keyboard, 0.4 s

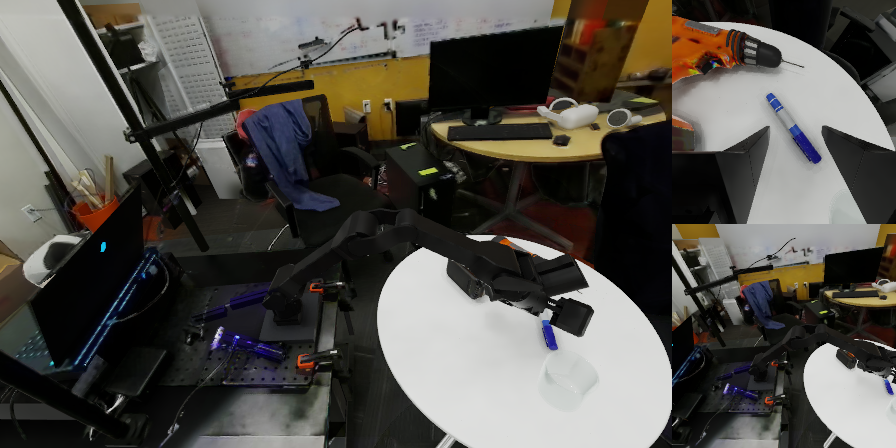R 356 635 413, 57 78 25, 61 -20 -77, 58. Camera 706, -10 62 78, 99 16 0

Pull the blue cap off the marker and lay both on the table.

> f4 s3 l1
